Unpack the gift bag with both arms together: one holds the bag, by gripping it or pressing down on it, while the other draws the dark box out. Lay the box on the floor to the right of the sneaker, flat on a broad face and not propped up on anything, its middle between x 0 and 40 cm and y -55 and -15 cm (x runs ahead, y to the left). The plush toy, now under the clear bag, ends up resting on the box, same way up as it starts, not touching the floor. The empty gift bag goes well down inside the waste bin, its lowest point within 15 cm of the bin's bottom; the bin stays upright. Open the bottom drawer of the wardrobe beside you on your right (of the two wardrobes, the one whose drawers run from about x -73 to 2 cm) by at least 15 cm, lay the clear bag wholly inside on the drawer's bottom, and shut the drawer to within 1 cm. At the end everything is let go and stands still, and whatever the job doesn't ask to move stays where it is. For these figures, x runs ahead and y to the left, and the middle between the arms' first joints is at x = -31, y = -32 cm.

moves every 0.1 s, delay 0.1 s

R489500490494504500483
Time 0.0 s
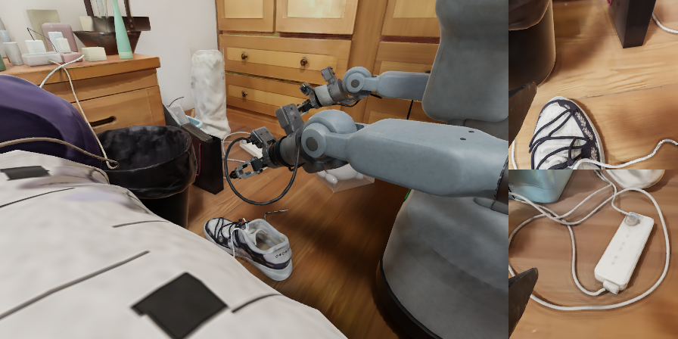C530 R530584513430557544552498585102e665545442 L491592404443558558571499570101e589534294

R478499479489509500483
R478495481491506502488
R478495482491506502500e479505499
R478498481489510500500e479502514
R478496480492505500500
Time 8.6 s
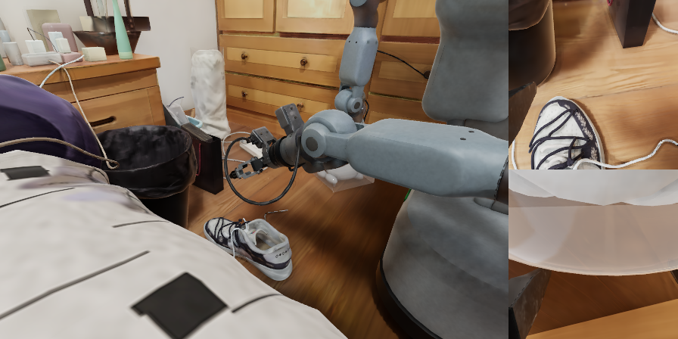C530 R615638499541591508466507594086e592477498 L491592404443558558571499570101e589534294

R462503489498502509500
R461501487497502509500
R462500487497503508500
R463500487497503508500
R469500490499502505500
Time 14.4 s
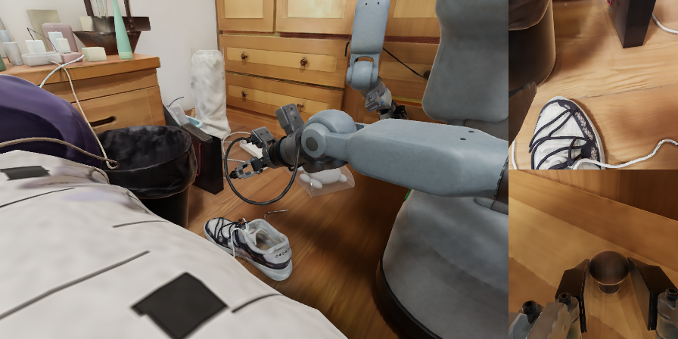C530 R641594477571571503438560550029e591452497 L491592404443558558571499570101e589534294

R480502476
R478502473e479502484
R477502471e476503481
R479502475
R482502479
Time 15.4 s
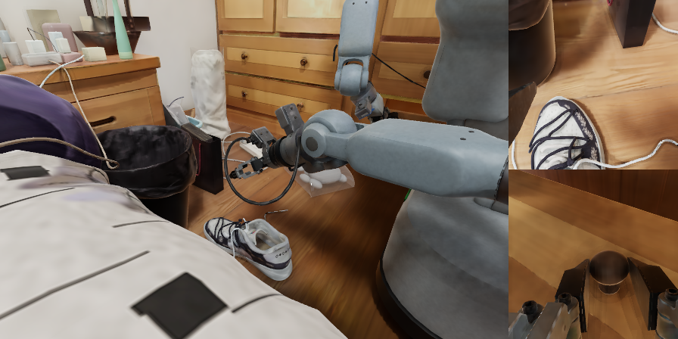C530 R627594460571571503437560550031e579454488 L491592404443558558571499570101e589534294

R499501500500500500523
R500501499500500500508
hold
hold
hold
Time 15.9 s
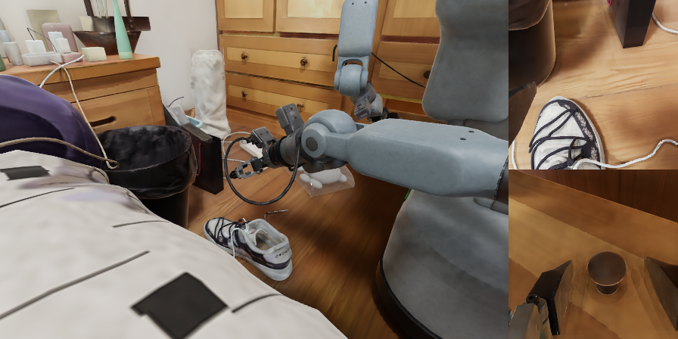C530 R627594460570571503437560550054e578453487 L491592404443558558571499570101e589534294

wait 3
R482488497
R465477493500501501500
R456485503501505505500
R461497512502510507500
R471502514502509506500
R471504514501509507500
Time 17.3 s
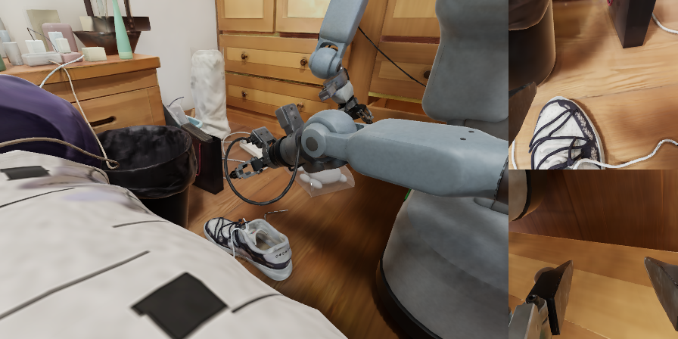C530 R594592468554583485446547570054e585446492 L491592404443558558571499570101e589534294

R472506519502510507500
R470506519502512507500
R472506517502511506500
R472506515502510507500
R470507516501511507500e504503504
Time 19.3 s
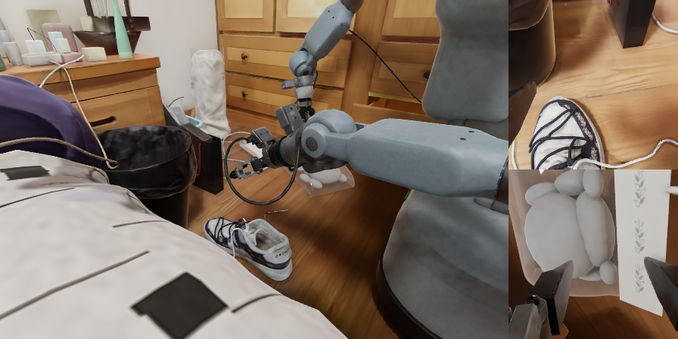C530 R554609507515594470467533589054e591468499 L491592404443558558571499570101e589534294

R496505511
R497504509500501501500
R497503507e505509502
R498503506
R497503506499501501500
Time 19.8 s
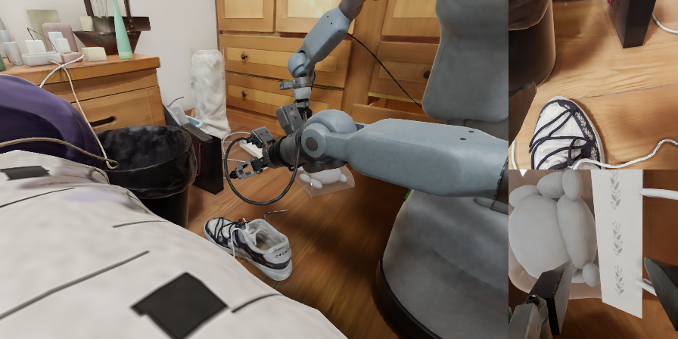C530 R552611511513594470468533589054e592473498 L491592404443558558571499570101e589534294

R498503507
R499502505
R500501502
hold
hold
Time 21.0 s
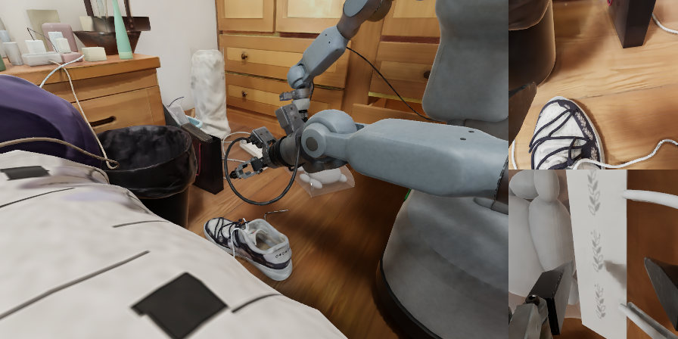C530 R553625512513595470465533588054e592490494 L491592404443558558571499570101e589534294

R506513486496499499485
R511503474492500497485e506511499
R512498472491500496489
R511498467490501496500
R513499468490500496500
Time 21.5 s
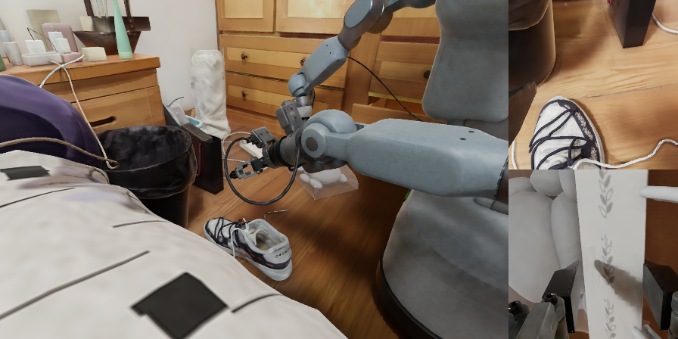C530 R558628501518590459466545583040e593497492 L491592404443558558571499570101e589534294

R513498468490500496500
R508500481495500498460
R502500494498501499460
R500499500499501500472
R499501503501500500479
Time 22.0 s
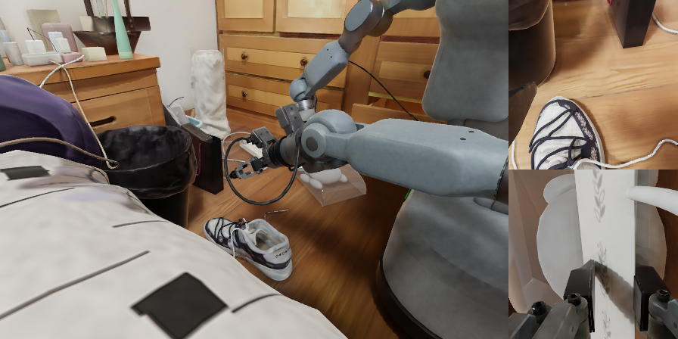C530 R561627492521584450468554578021e593498491 L491592404443558558571499570101e589534294

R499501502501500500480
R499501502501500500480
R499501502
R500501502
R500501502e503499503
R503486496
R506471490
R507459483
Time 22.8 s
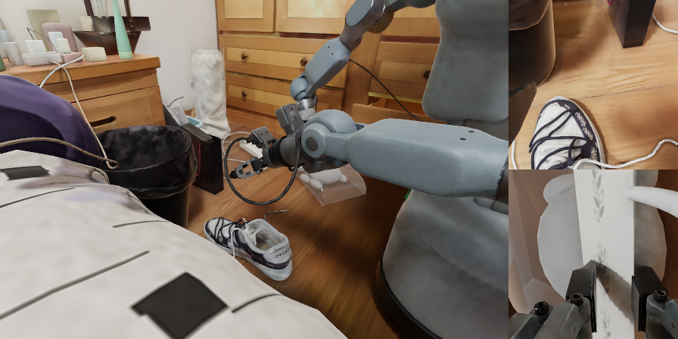C530 R562623491521585452468552579018e595490495 L491592404443558558571499570101e589534294

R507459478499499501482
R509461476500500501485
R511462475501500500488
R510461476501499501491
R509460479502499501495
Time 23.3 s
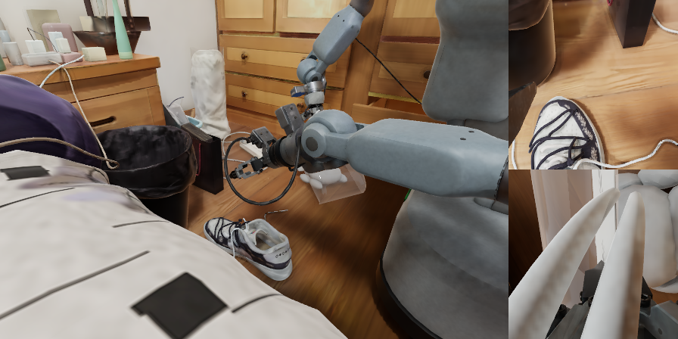C530 R566604481519587455467549581001e602465504 L491592404443558558571499570101e589534294

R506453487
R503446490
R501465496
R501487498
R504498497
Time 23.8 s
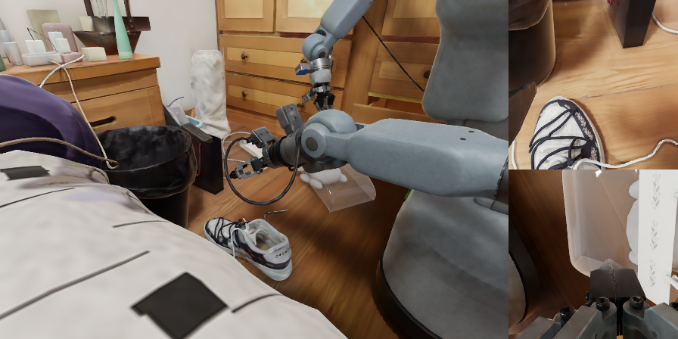C530 R567588479519588456466547581000e609450507 L491592404443558558571499570101e589534294

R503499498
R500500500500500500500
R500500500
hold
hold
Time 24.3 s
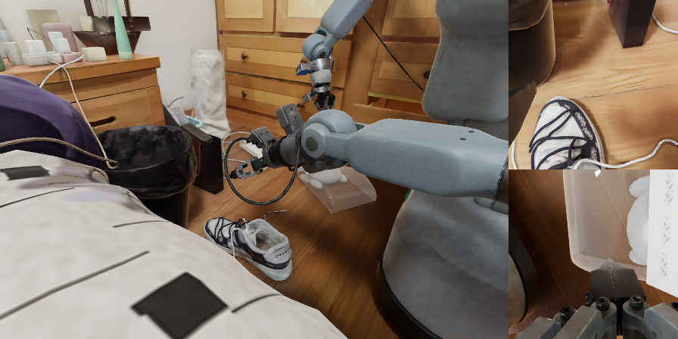C530 R567588479519588457466547582000e608452506 L491592404443558558571499570101e589534294

hold
R499513504498500499540
R497526509498499499540
R496535512498499499540
R496535512498499498529
R495535513498499498516e479536490
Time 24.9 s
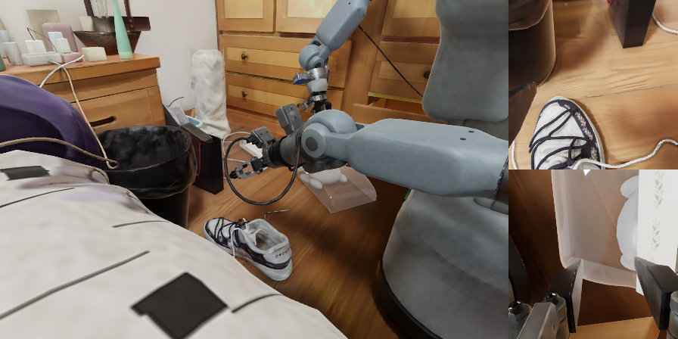C530 R566599482521586454466551579048e603462505 L491592404443558558571499570101e589534294

R495535513498500499507
R497535513499500499500
R498534511499500499500
R499532504
R501530500
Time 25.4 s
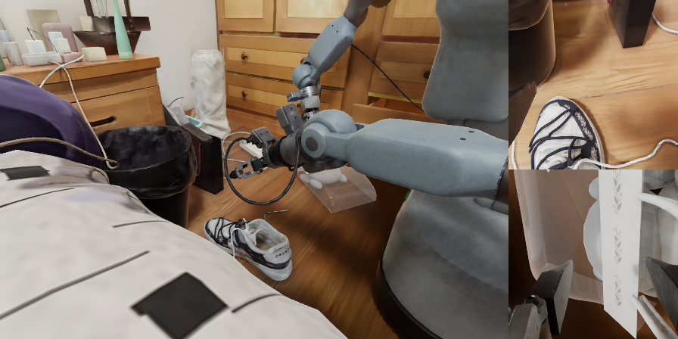C530 R564616487522585452466553578055e596478500 L491592404443558558571499570101e589534294

R504519490500500500485
R506510484499500500485
R507504481499500500489
R507504483
R504501488499500500460
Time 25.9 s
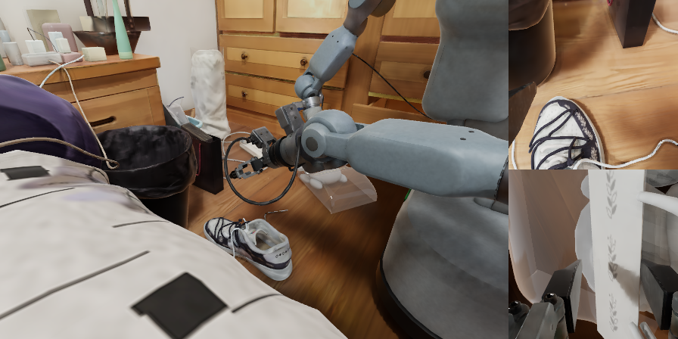C530 R567622481522585452466553578041e596484499 L491592404443558558571499570101e589534294

R500499494499500500460
R499499499500500500471
R499499500500500500491
R499499500500500500495
R499499500500500500495
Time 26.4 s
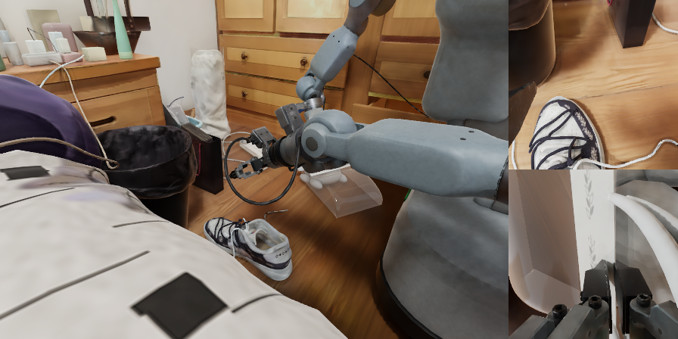C530 R567622480523585452466553578005e597481500 L491592404443558558571499570101e589534294

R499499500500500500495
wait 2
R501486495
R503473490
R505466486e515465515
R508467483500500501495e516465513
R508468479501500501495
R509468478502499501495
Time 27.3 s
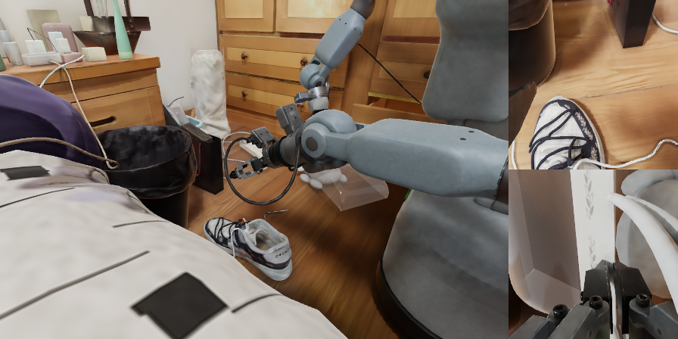C530 R570606473522586454466551579003e603465505 L491592404443558558571499570101e589534294

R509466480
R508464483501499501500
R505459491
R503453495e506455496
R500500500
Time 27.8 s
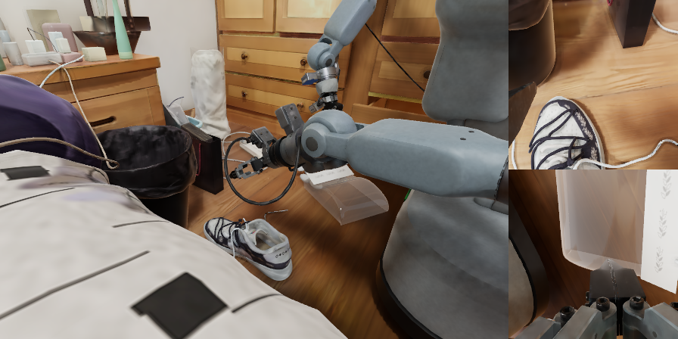C530 R572588467521587455466550580000e608452507 L491592404443558558571499570101e589534294

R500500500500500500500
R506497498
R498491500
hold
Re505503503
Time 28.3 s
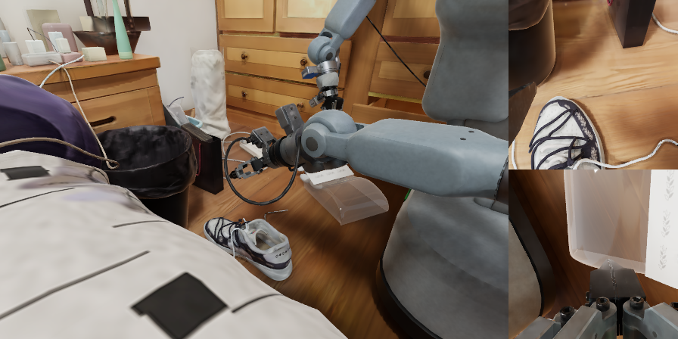C530 R572588467521587455465550580000e607448506 L491592404443558558571499570101e589534294

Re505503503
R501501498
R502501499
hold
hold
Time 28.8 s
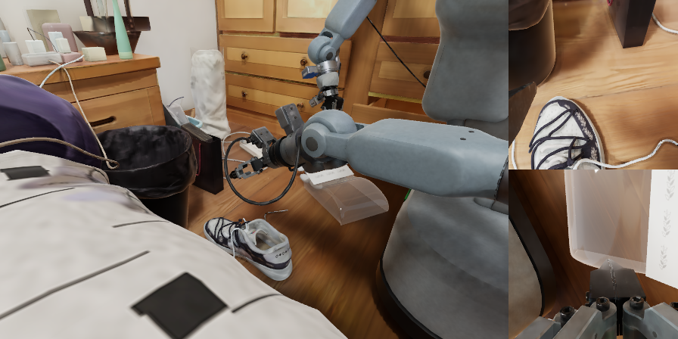C530 R572588467521587455466550580000e607449506 L491592404443558558571499570101e589534294

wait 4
R495514502500500500540
R490528505499500499540
R491524504499500499540
R490525506500501500529e478518492
R487530506499501500516e476524489
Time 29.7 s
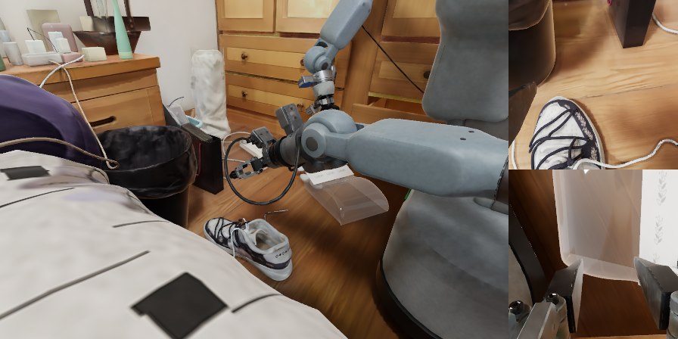C530 R568597468520586453466551579048e602458505 L491592404443558558571499570101e589534294

R494525507500500499508
R493526508
R488530507
R490524504499500500500
R492524504
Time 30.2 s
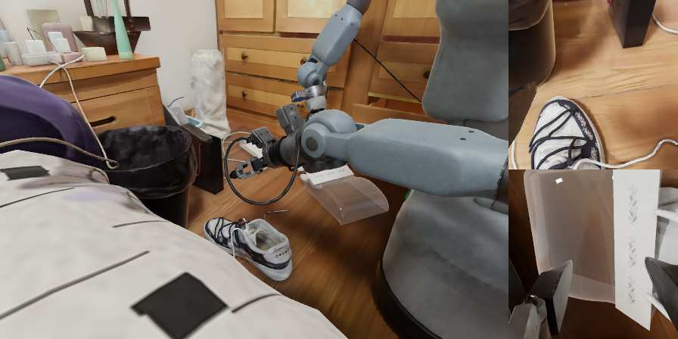C530 R564611470522585452467553578055e595470500 L491592404443558558571499570101e589534294

R490530505
R495532499
R499528495
R504517488
R506508481
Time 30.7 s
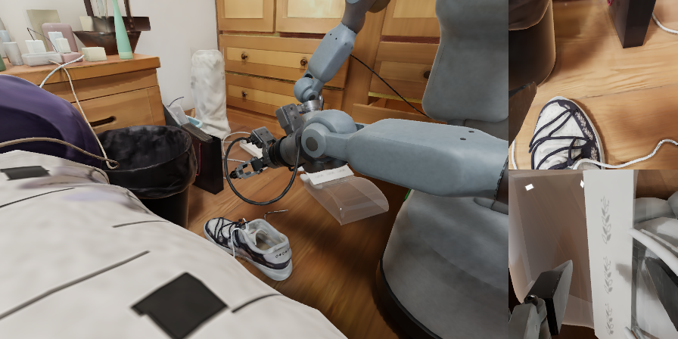C530 R563624470522585453467552579055e592481497 L491592404443558558571499570101e589534294

R508504476
R509504478
R509504479
R509505480
R506503486
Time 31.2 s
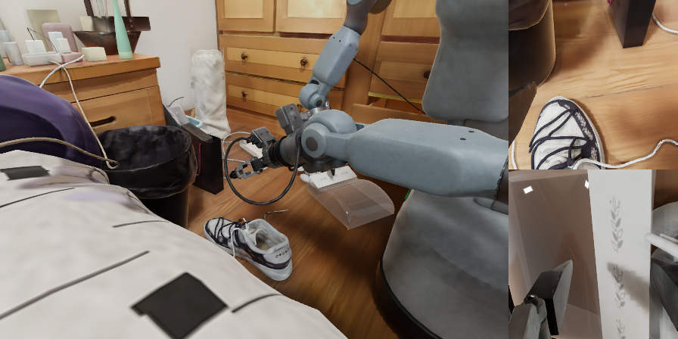C530 R568627458521585452467552579056e593482498 L491592404443558558571499570101e589534294

R506500497
R505498507
R504498508
R504499506
R505499504
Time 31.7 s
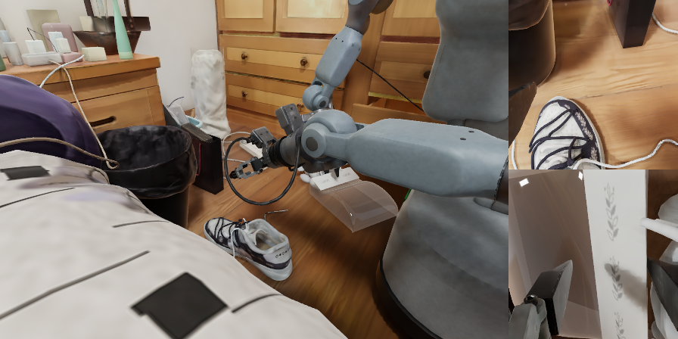C530 R570627459522585452467553578056e594481498 L491592404443558558571499570101e589534294

R506499505
R505499505
R505500505
R505500505
R502499504
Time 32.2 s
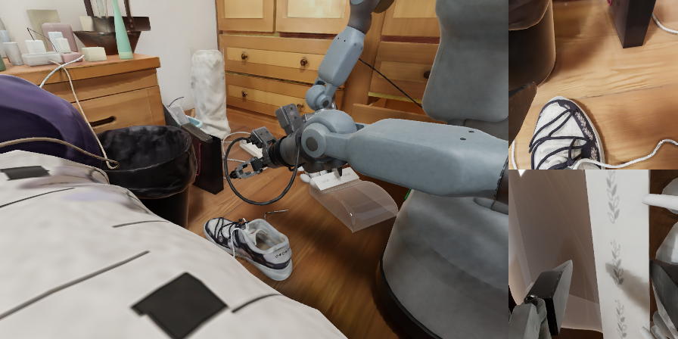C530 R574627461522585452467553578056e596481499 L491592404443558558571499570101e589534294

R500499502
R498499502
R498500502
R498500502
R498500502
R499499501
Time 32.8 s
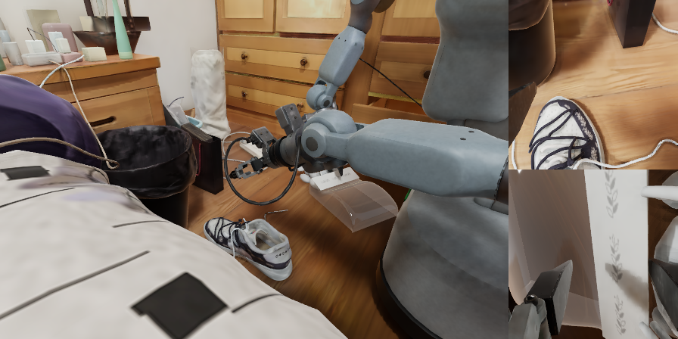C530 R574627461522585452467553578056e596481500 L491592404443558558571499570101e589534294

hold
hold
hold
hold
R502504497499499499484
R503507494499497499484
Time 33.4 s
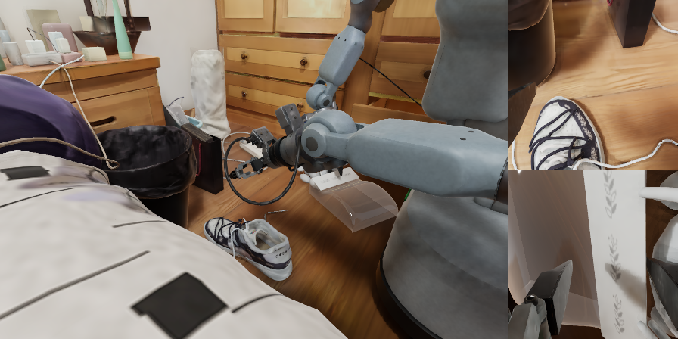C530 R574626461522585452467553578052e596481499 L491592404443558558571499570101e589534294

R504510492500496500489
R504510492500496500500
R503506495500498499460
R502503498500499499460
R501501500500500500471
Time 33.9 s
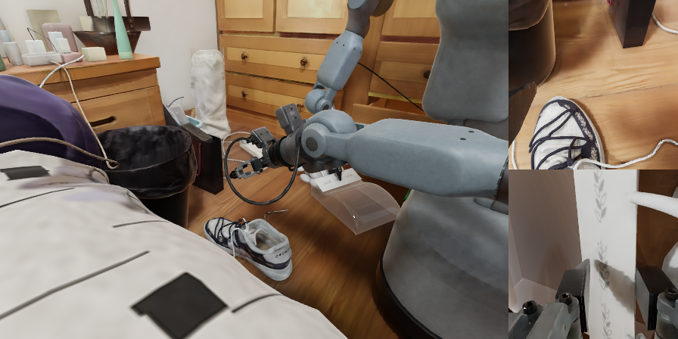C530 R575630458525585453463553576017e594483498 L491592404443558558571499570101e589534294

R501501500500500500483
R501501500500500500484
R501501500500500500484
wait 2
R502485498
R504468494
R503457491
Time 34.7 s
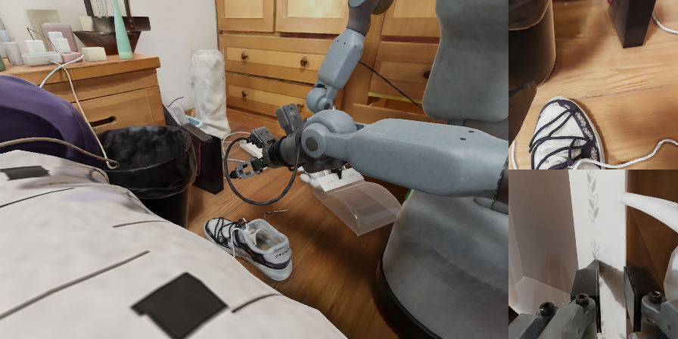C530 R576625457525585453463553576015e595479499 L491592404443558558571499570101e589534294

R503456488500500500486
R506459485501500501488
R507460482502500501491
R508458481502500501493
R507457482502499502495
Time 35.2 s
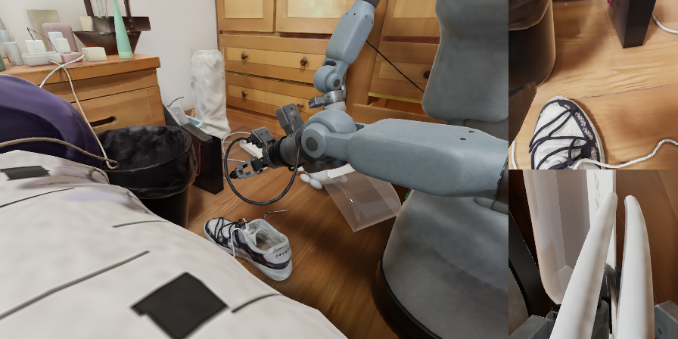C530 R579605451523587456463550579004e600460504 L491592404443558558571499570101e589534294

R502451491
R498445498e507449495
R496465503e501465493
R499487502
R502498499
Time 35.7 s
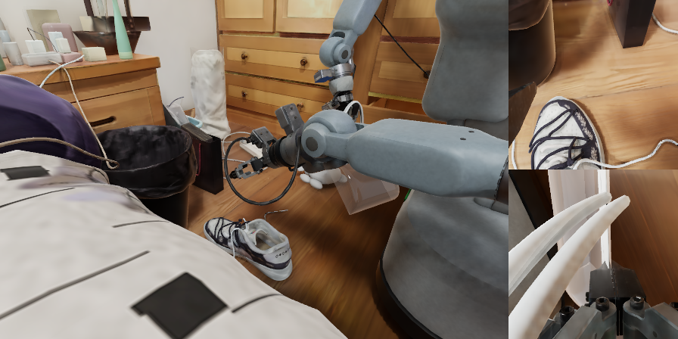C530 R579588450522588457462548579000e604444504 L491592404443558558571499570101e589534294

R500498498
R500498498
R500498498
R500498499
hold
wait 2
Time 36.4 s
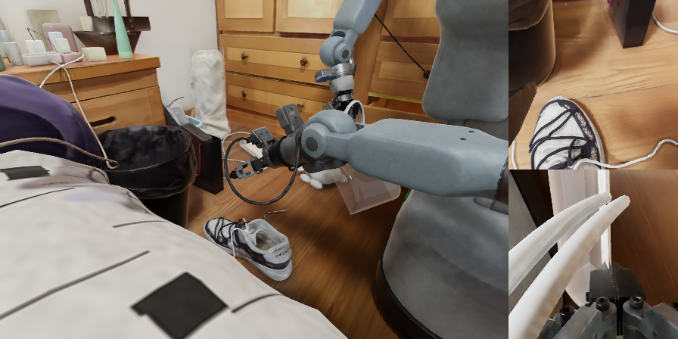C530 R579587449522587457462548579000e605440502 L491592404443558558571499570101e589534294

hold
R495478507500497500500
R489457515500494501500
R482447521501493503500
R485447521501493502500e500451478
R486447520501493502500e497452474
R485447522501493502500
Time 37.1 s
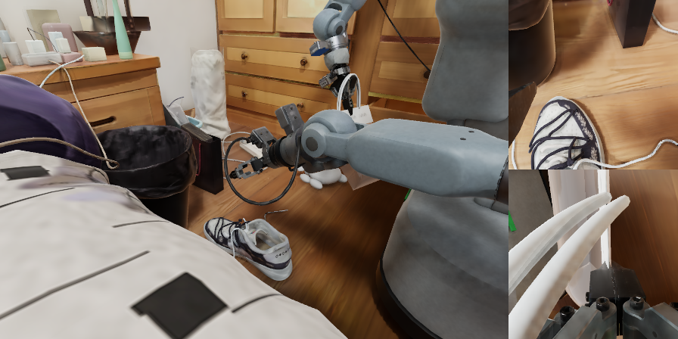C530 R575562456527587459452549573000e607424496 L491592404443558558571499570101e589534294

R485448522501493502500
R484449521501492502500
R488453518501490502500e506471480
R491456517501489503500
R498461513501488502500
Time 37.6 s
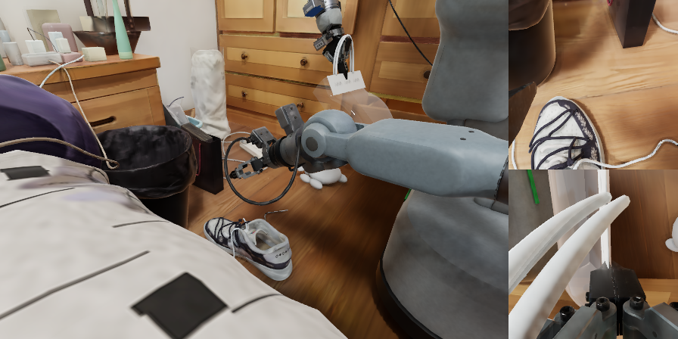C530 R570537464531588463439548563000e610408487 L491592404443558558571499570101e589534294

R501466510501486502500
R506471505500483501500
R510474503500482501500
R513477502500481501500e512488493
R514479501499481501500e513489493
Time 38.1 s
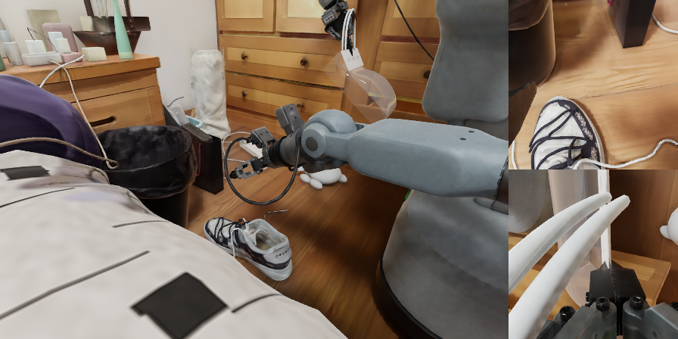C530 R576523468540588475422547542000e614400480 L491592404443558558571499570101e589534294

R514483501499481501500
R516486503499481500500
R517490504499481500500
R518494505499481500500
R520499506498481500500
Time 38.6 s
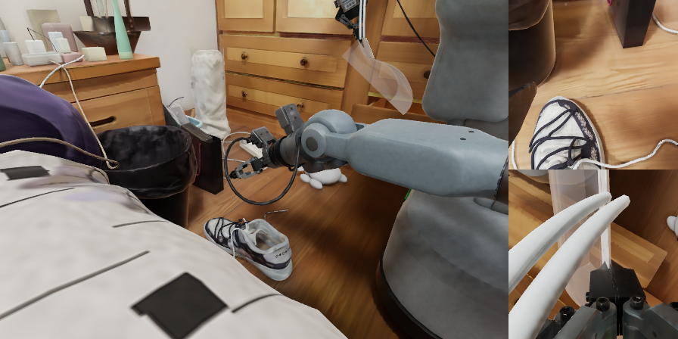C530 R586516470547588490412548509000e619395477 L491592404443558558571499570101e589534294

R520502507497481500500
R521507508497482500500e506493493
R521509509498481500500e504492490
R525510511499481499500
R524511510498482499500
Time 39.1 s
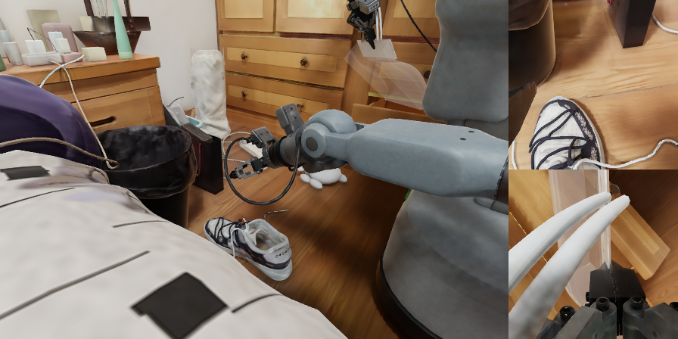C530 R597520475548588502415548480000e622393475 L491592404443558558571499570101e589534294

R526516509497484499500
R527520509496485499500e505500501
R527523508496489499500e501502503
R526524509498492498500
R523524507497494498500
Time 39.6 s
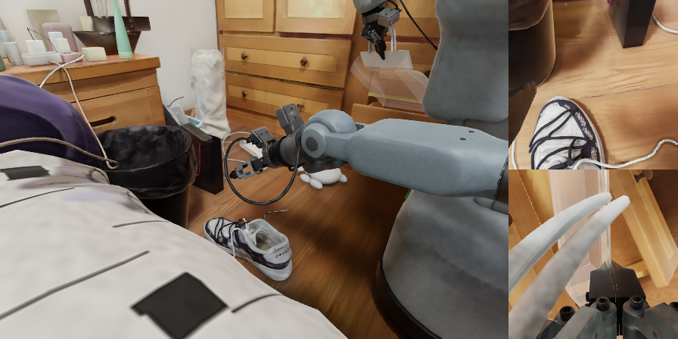C530 R609529482548587511423547458000e625394478 L491592404443558558571499570101e589534294

R524526505496496498500
R524528506497496498500
R525529506497496498500
R517520502497498499500
R517520503498499498500
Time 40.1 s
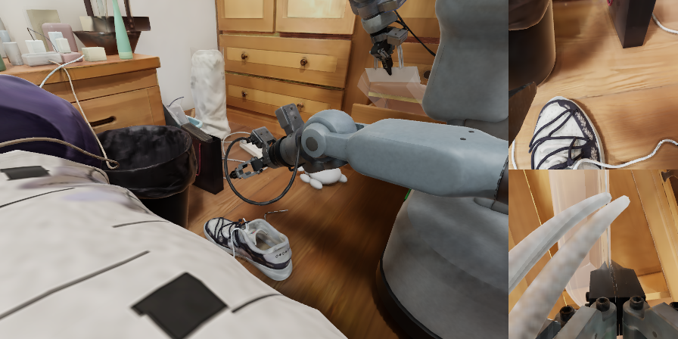C530 R620541486549586511428547450000e625401486 L491592404443558558571499570101e589534294

R518525507499497498500
R524529507498497497500
R517519503498498498500
R517519504499499497500
R518525508500498496500
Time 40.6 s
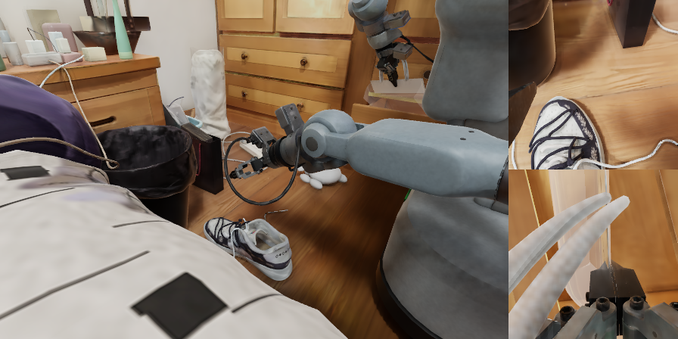C530 R628552490551585512432549445000e623409493 L491592404443558558571499570101e589534294

R523529508500499495500
R516519505e497520514
R516519506501500497500e496522514
R518525510503500495500
R522529510503500494500
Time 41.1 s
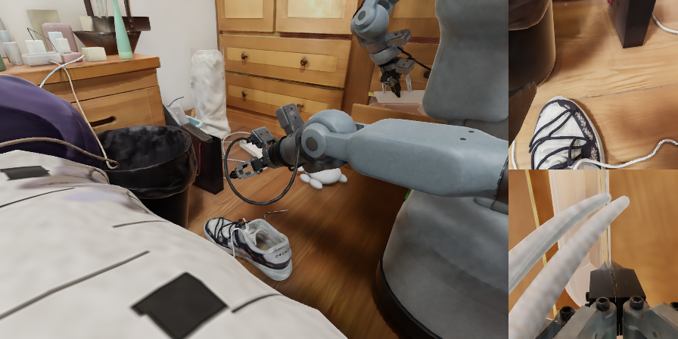C530 R638565495558580516437556446000e617422499 L491592404443558558571499570101e589534294

R522528513505504493500
R522527515508509492500
R513517512506506495500e495526510
R510515511506507496500e500524509
R510518512508512496500
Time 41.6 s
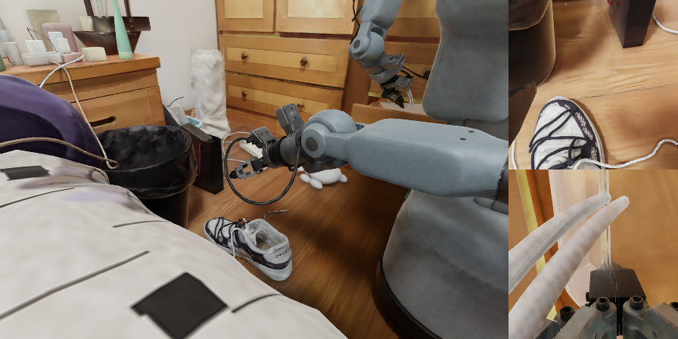C530 R646574500567572517438567459000e611435504 L491592404443558558571499570101e589534294

R508514510506508497500
R506512509506507498500
R507512508507509497500
R507513509507509497500
R504509506504505499500
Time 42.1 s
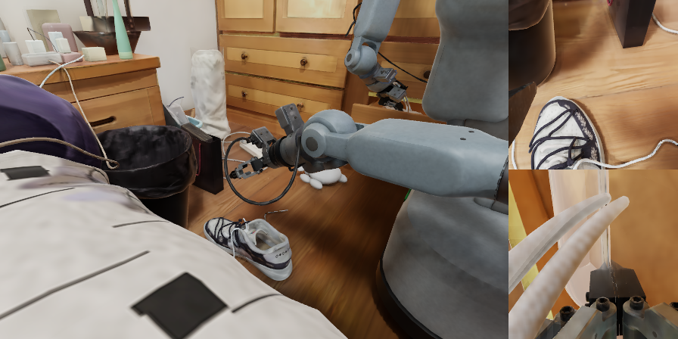C530 R649580504573566514437574478000e610443506 L491592404443558558571499570101e589534294

R503507505503504499500
R503507504504505499500
R503508505504505499500
R503507504503505499500
R503507504503505499500
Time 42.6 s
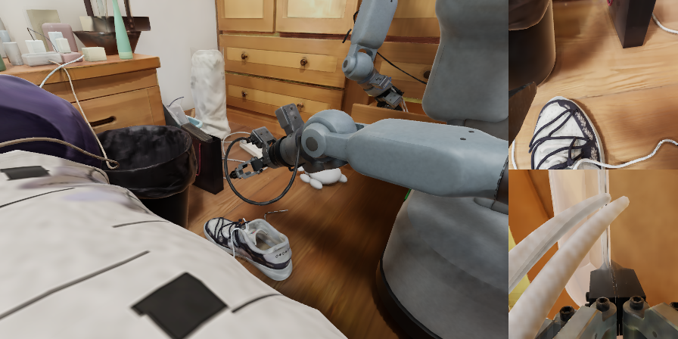C530 R650583506576564511437576488000e609448507 L491592404443558558571499570101e589534294

R503507505504505499500
R503505503503504499500
R502503501
hold
hold
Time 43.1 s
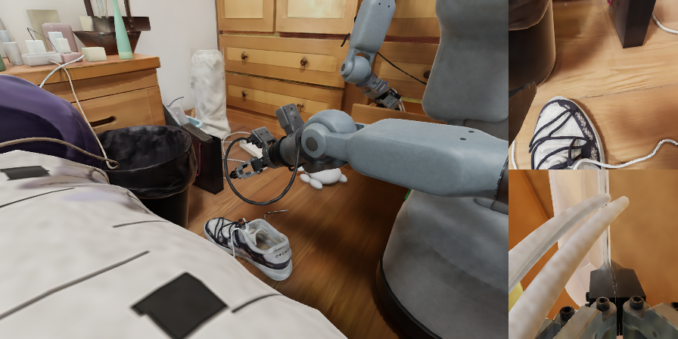C530 R651585507577563510437578494000e609451507 L491592404443558558571499570101e589534294

hold
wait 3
R498507500499500502540
R495513500499500504540
R494516500499500505540
R494516499500500506528
